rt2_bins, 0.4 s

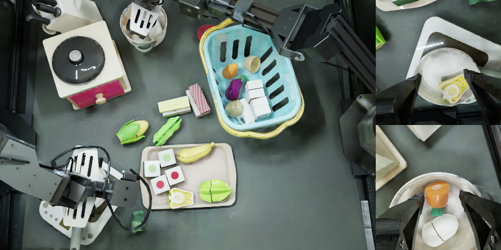R 320 120 36, 13 44 -89, 95 -30 -1, 47. L -95 210 88, 8 -3 -100, -98 16 -8, 59. Camera -166 3 891, 23 0 -97, -4 -100 -1

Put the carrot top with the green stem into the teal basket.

0 128 128 127 128 128 128 55 128 128 128 128 128 128 0
